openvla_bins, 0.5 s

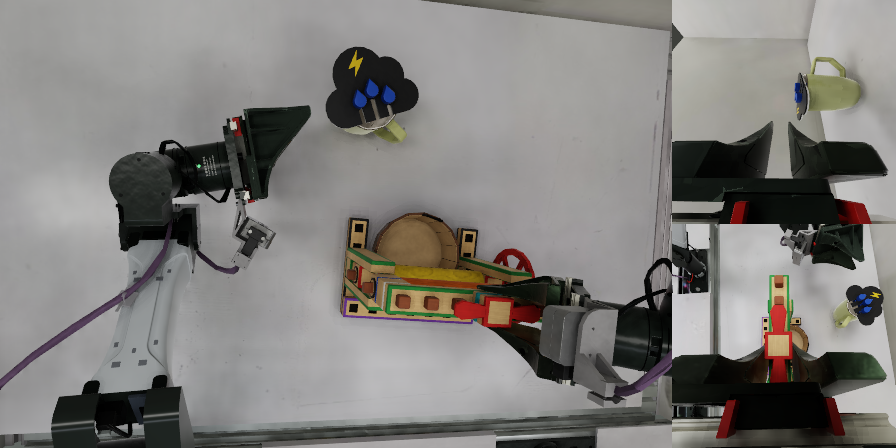R 169 91 482, -91 -10 41, 9 -100 -4, 31. L -45 -122 530, 97 -18 15, -17 -7 98, 21. Camera 702, 16 5 -98

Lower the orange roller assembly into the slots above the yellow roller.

129 126 136 129 127 131 57 128 128 128 128 128 128 65
